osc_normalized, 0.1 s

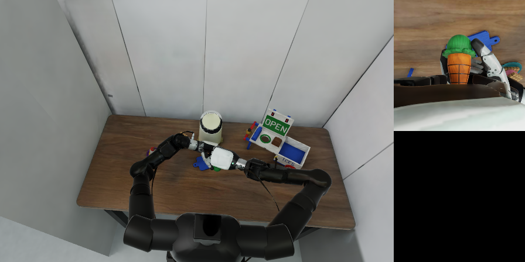R 393 -45 175, 47 2 -88, 1 100 3, 41, tips -43 124 171, -42 190 164, -32 123 100, -54 126 97, -74 129 93. L 369 -42 129, -87 -41 -27, 47 -86 -21, 46, tips 12 120 181, 13 189 175, 16 127 110, 35 129 106, 53 131 102. Camera -137 25 1165, 57 4 -82, 6 -100 0

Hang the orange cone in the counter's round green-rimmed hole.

[-0.019, -0.013, 0.075, 0.056, -0.001, -0.020, -0.11, -0.001, -0.009, 0.002, -0.001, 0.008, 0.000, 0.000, 0.000, 0.000, 0.000, 0.000, 0.000, 0.000, 0.000, 0.000, 0.000, 0.000, 0.000, 0.000, 0.000, 0.000, 1.00, 0.000, 0.000, 0.000, 0.000, 0.000, 0.000, 0.000, 0.000, 0.000, 0.000, 0.000, 0.000, 0.000, 0.000, 0.000]
